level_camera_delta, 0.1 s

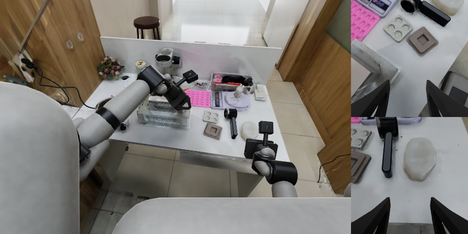R 310 581 406, 12 58 81, 99 0 -15, 48. L 39 474 526, 55 79 27, 45 -1 -89, 44. Base. Camera 679, -1 72 69, 100 1 0

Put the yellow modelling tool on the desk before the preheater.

R500500500500500500499 L500500500500500500501 B510498504
